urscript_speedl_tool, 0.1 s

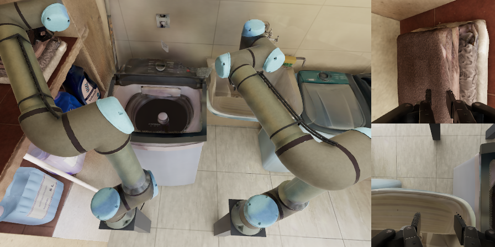R 280 730 656, 9 100 -1, -99 9 5, 51. L -604 523 709, -60 80 5, 80 60 -6, 24. Camera 1059, 2 85 52, 100 -2 0

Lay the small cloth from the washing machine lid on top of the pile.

speedl(in_tool([0.000, 0.000, 0.000, 0.00, 0.00, 0.00]), a=5) # right
rq_move(110) # right
speedl(in_tool([0.003, 0.005, -0.003, 0.00, 0.00, 0.00]), a=5) # left
rq_move(178) # left
